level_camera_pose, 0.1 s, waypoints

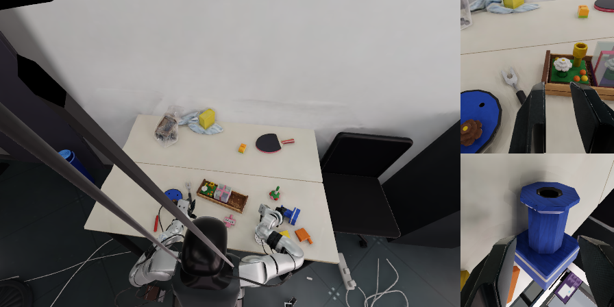R 282 958 390, 58 67 47, 30 -70 64, 49. L -153 906 431, 26 26 93, 96 0 -27, 22. Camera 1012, 2 79 62, 100 -3 0
R571739348558567547530430564049 L462727358526526593596500473022

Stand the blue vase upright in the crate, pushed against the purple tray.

R574743351557567547530429564049 L462727358525526593597500474021
